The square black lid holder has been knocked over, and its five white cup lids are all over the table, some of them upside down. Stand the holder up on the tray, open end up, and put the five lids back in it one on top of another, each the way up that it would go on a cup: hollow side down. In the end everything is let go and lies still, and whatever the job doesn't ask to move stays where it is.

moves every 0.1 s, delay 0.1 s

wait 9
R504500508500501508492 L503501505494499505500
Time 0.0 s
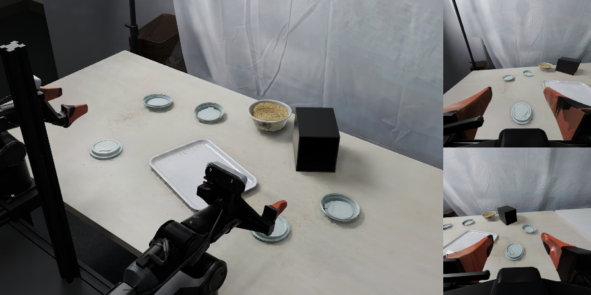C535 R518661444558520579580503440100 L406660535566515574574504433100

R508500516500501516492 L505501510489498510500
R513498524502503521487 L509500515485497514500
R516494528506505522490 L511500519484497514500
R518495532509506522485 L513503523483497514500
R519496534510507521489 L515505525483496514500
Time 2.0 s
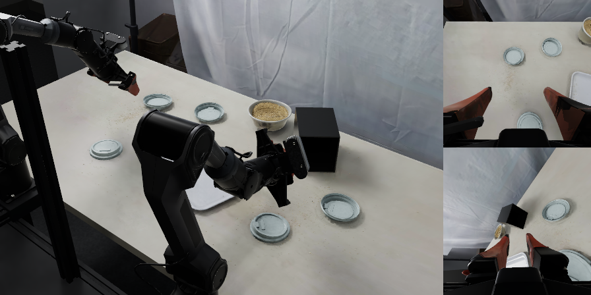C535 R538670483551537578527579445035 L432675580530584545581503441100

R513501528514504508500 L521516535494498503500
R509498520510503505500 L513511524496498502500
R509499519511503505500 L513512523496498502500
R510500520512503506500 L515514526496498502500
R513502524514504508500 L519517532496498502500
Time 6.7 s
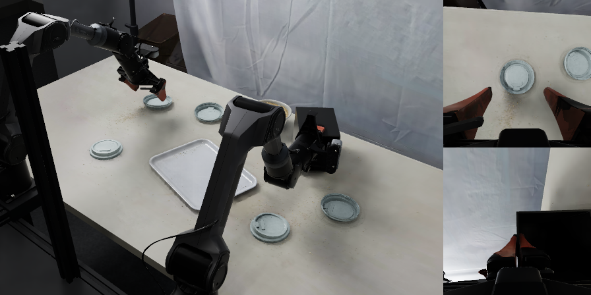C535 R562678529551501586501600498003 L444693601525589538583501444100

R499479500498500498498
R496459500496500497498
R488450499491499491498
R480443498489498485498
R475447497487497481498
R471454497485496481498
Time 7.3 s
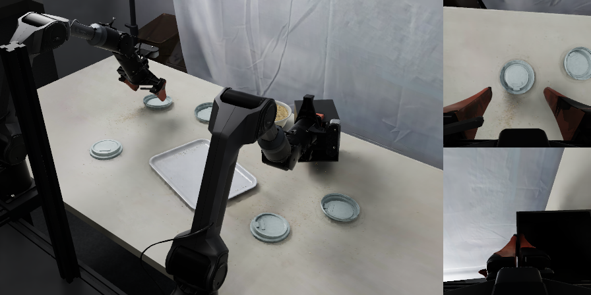C535 R559665529550509586512598483003 L444693601525589538583501444100

R470461496485495482498
R471465495484495482498
R471468495485493482498
R471470494485492482498
R470472494485491482498
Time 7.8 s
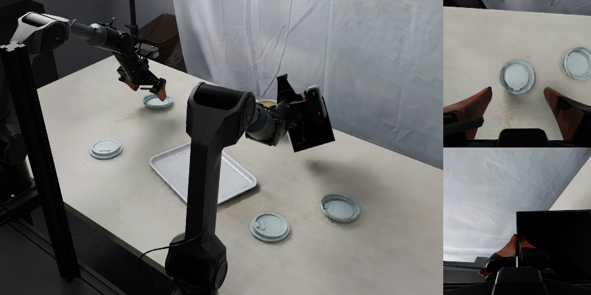C535 R546655526544521587539583460003 L444693601525589538583501444100

R469474494485491482498
R470476494486490482498
R469478495486489483498
R469480495486487483498
R470482495486487483498
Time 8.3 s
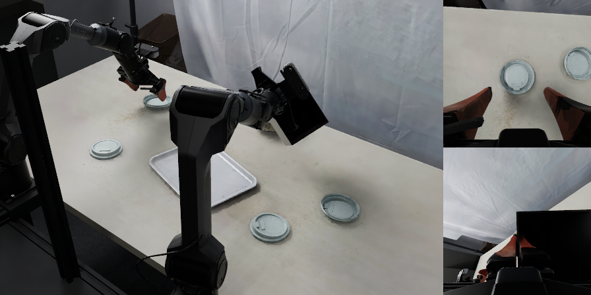C535 R534651524535534587562561451003 L444693601525589538583501444100

R471481495487486483498
R471480496488485483498
R471479496489484484498
R471480497490483484498
R470483497490482483498
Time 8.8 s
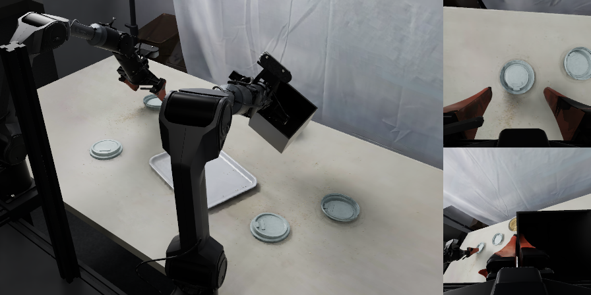C535 R524651521525546585579541454003 L444693601525589538583501444100

R471484497490481483498
R471486496491480484498
R471487496492480486498
R471488496492480487498
R472489496492480487498
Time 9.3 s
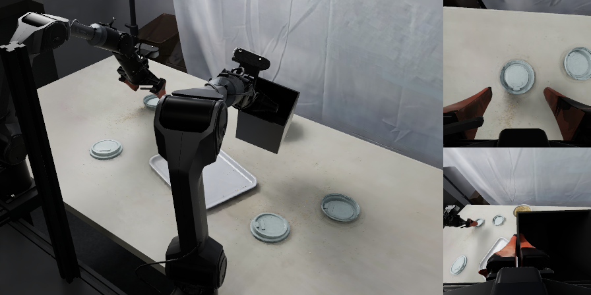C535 R512652518510559580596517476003 L444693601525589538583501444100

R472491496492479487498
R472492496493478487498
R472493495494477488498
R472495495494477490498
R472496496494477491498
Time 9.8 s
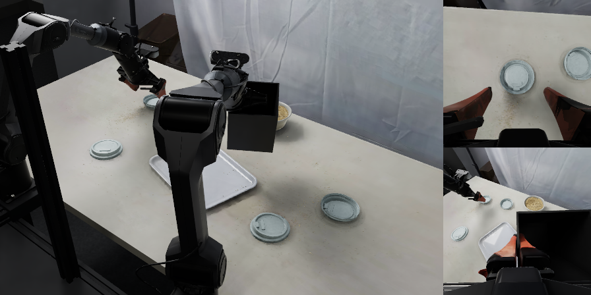C535 R501654514496570571600501505003 L444693601525589538583501444100

R473499496494477491498
R473502496493477492498
R473506496493476492498
R473508496493476494498
R473509495493476495498
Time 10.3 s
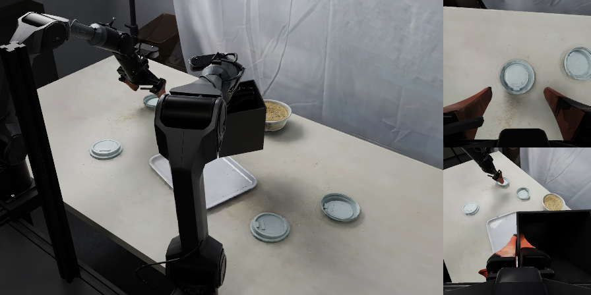C535 R493658512483578560594495533003 L444693601525589538583501444100

R473511495493475496498
R474512495493475497498
R474514495493475498498
R474515494493475499498
R473517493493475500498
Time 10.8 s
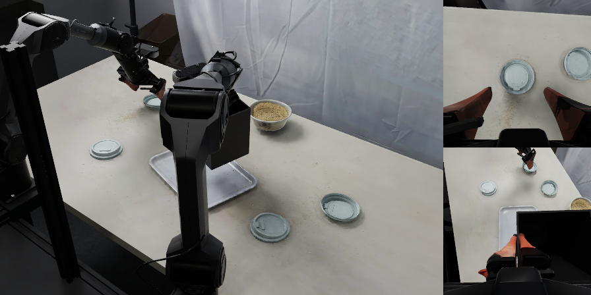C535 R484666509469586541578498563003 L444693601525589538583501444100

R474517493494476501498
R480511495496483501498
R487510497499489501498
R491509499500494501498
R493510499501496501498
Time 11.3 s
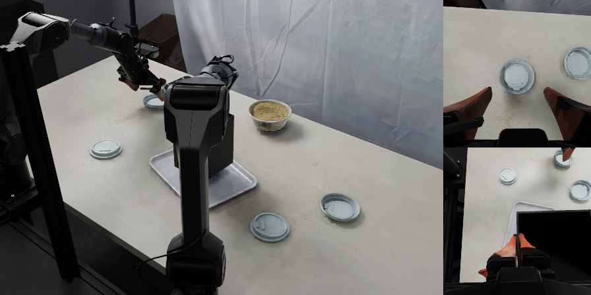C535 R478673507462588527562503579003 L444693601525589538583501444100

R494511499501497501498
R495509500
R495507500
R495506500
R496506501
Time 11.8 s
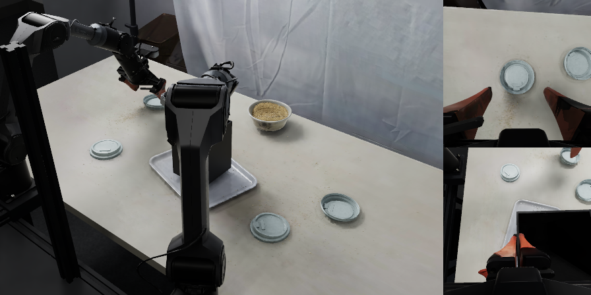C535 R478677506461588527560503580003 L444693601525589538583501444100

R496507501
R496505500
R496502500
R496500500
R496499500
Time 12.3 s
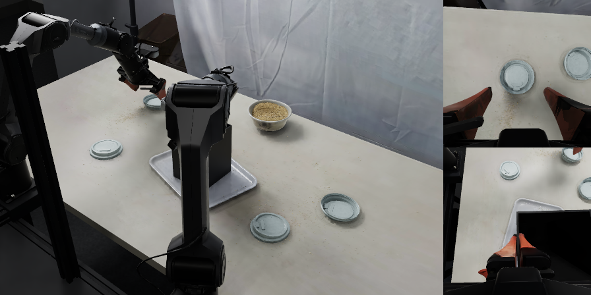C535 R478680507461588527560502580003 L444693601525589538583501444100

R496498500
R496498500
R497498500
R498498500
R499498500
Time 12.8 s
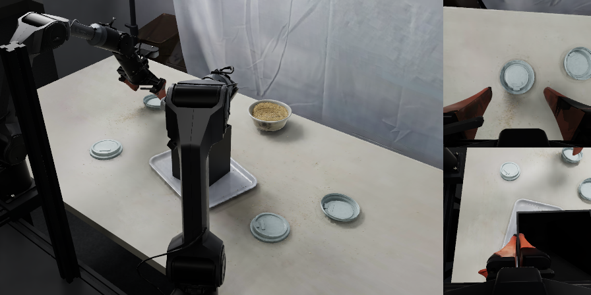C535 R477680507460588527560503580003 L444693601525589538583501444100

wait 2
R500499500500500500507 L504510505
L508520511
L510525514
L510526514
L508520511
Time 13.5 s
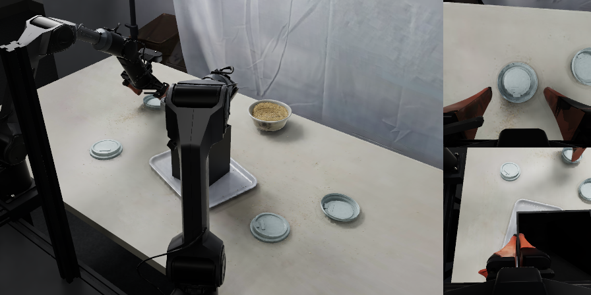C535 R477680507460588527560503580003 L447702605524590537583501444100

L507516508
L505511506
L504508504
L503504502
L502501501
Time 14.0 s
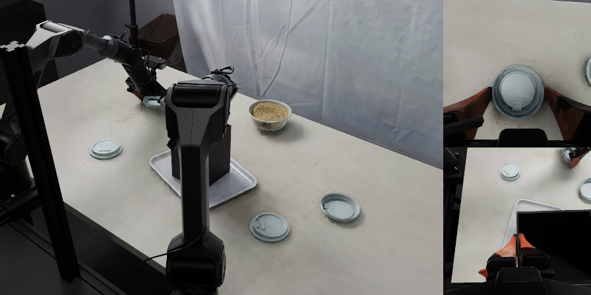C535 R477680507460588527560503580003 L448706607524590537583501444100

R500499500500500500523 L501499500501500500495
R500499500500500501523 L501499500501500500495
R500501500499500501513 L501499500501500500494
R499504499 L500500499500500500494
R499504498 L500500499500500500494
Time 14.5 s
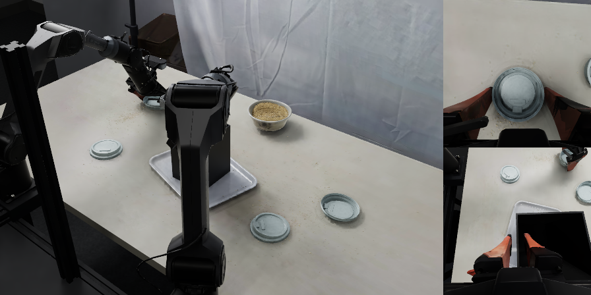C535 R477678507460587529560502580025 L448706608525589538583501444091

R499505498 L500500499500500500494
R500504499 L500500499500500501495
R500504499 L499500499500500500495
R505481493499502501500 L500480495499502500507
R511458487500504503500 L502460491499503500500
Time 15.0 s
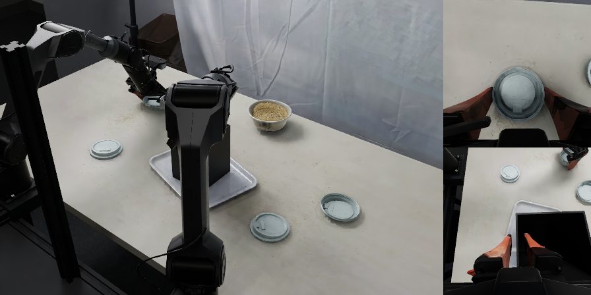C535 R477676506459587528560503580025 L448704607525589538583501444090

R510455485501508506500 L504455480499507499500
R507462485501511508500 L508459472499510497500
R502472487501512509500 L509467464498513497500
R499484489499509508500 L506483471497509499500
R498487489499509508506 L506485470497510498500
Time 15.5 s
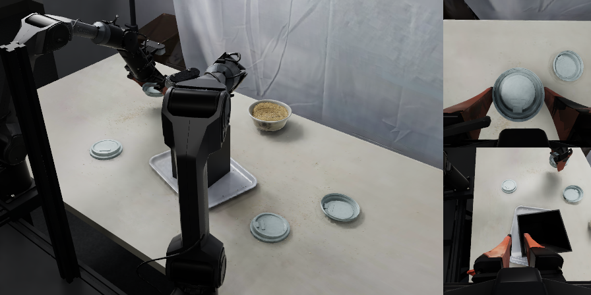C535 R479663503455582535569506573025 L450689599531588535576499435090

R499486488499511510506 L507482467498511497500
R499483487500513511500 L508477461498514496500
R499486490500509508500 L507482470499510497500
R498486490500509508500 L507482470499510497500
R499485489500510510500 L506481466499511496500
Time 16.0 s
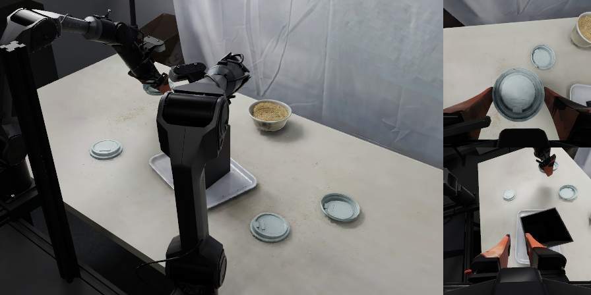C535 R478658500451577541576514564031 L453682588540587530567495426090

R498482487500512512500 L507478460500514495500
R499486490500509509500 L506483470500511496500
R498486489501509509506 L507483469500511496500
R498485488501510510506 L506481466500512495500
R498482487501512512500 L507478460501515494500
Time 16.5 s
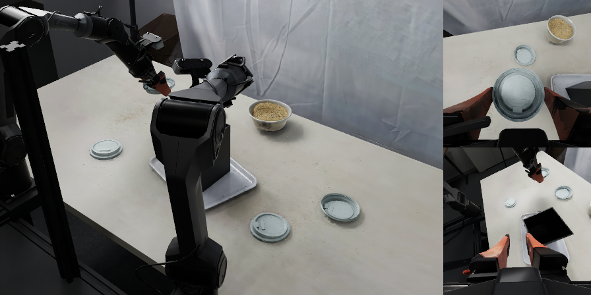C535 R477651497448570549581523554036 L455674576549584525555493417090

R499487491501509509500 L506483470500511496500
R499486491501509509500 L506483469501511495500
R499485490501510510500 L506481465501512494500
R499482488501512512500 L507478460502515493500
R499480487502513514505 L507476459502516492500
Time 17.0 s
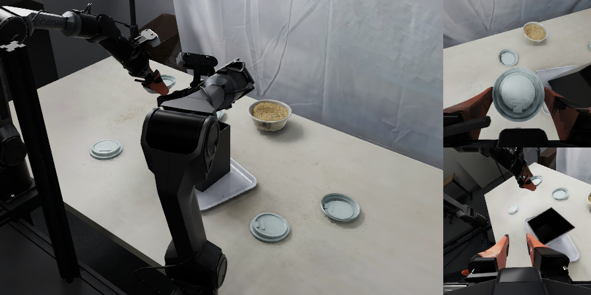C535 R476644493446562557584533544036 L458666563559578519540492409090

R498479487503513514505 L507475458503516492500
R498480488503512514500 L506477460503515492500
R498477486503512516500 L507474455504516491500
R499473485504514518500 L507471450504518489500
R498470483505515520500 L507469447505520488500
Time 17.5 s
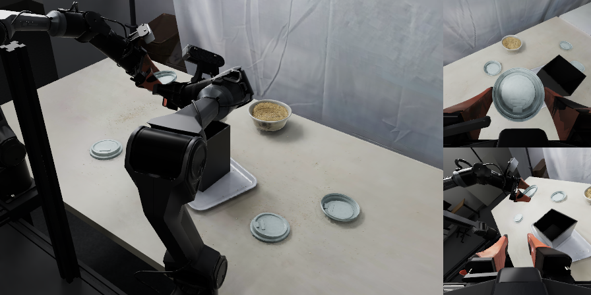C535 R474633487445546570581550531040 L461654545573568510517496401090

R497470483506515521500 L507468446506521487500
R497470482507514521500 L507469446506521486500
R499469482507513521500 L506469447506520486500
R500468483508512522500 L505469448506520486500
R500469482508512522500 L505469448506520485500
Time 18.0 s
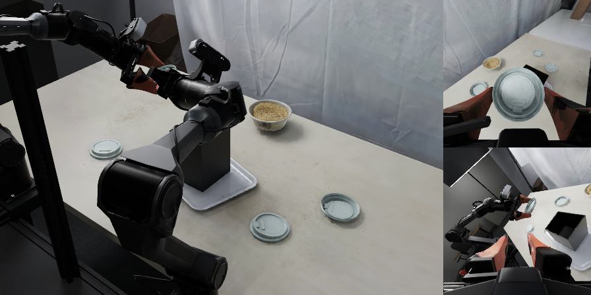C535 R472621481448525582569568524040 L464642528584554497493506400090

R499480488505508515500 L504470451506519486500
R501491494502505508500 L503472453505518486500
R503499499500503504500 L501478463503514489500
R503502499500502502500 L501479465503514490500
R503502499 L501480466503513490500
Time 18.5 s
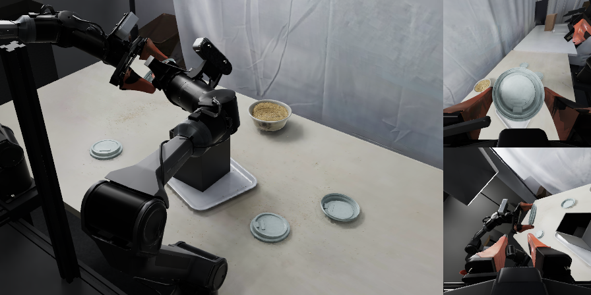C535 R471616478450515585561575523040 L467632513590540484475518405090

R503502499 L501480466503513490500
R502501499 L500485475501510493500
L499487479501509494500
L499488480500508494500
L499487480500508494500
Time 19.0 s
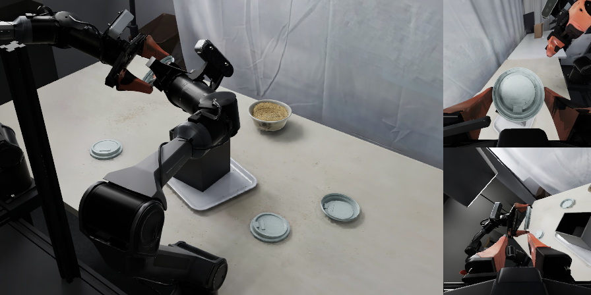C535 R472616478451514586561576522040 L468626504591532475466525409090

L499488481500507494500
L498490483500506496500
L498491485500506496500
L498491486500505496500
L499491486500506496500
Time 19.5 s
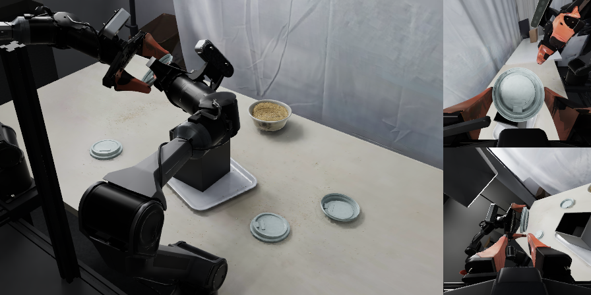C535 R472616478451514586561576522040 L468624500591529471463528411090

L499492486500506496500
L499493489499504497500
L499494492499503498500
L498496493499503499500
L498496494499503499500
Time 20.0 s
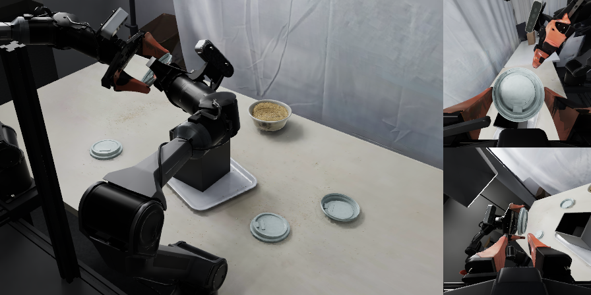C535 R472616478451514586561576522040 L468623498591527468461530413090

L499496495499502499500
L498496494499502499500
L499496495
L499497496
L500498498
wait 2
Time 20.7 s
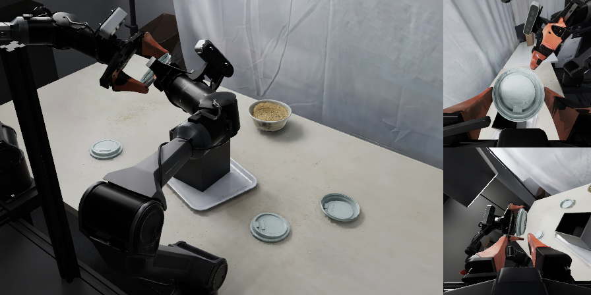C535 R472616478451514586561576522040 L467622496591526467460530413090

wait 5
R498501509499496505500
R495501516499493509500
R494501518499491510500
R492501517499493507500
R490499513500495503500
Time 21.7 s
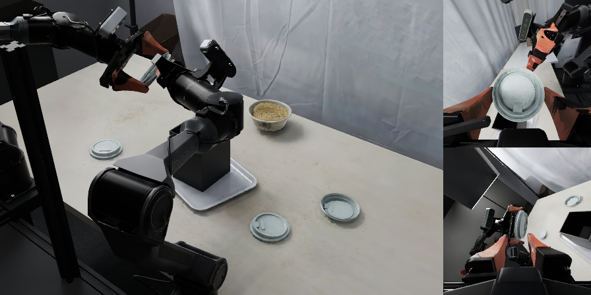C535 R471617483445510583553581525040 L468622496591526467460530413090

R491498511500497501500
R494498511
R496498512
R496499512
R497499512
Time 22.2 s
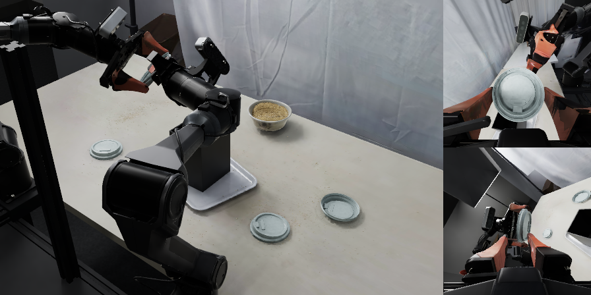C535 R468617486443510582552582526040 L468622496591526467460530413090

R498499510
R499499507
R499498504
R499498504500499500495
R500498504500499500495
